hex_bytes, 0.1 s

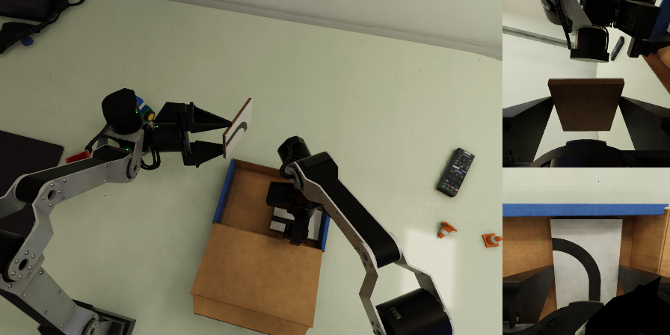R 100 748 151, -3 99 -13, -25 -13 -96, 71. L -55 572 280, 100 8 5, -6 97 -23, 72. Camera 771, -1 94 35, 100 1 0

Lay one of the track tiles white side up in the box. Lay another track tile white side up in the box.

8037FC7F88008008000408008008008008008005EB
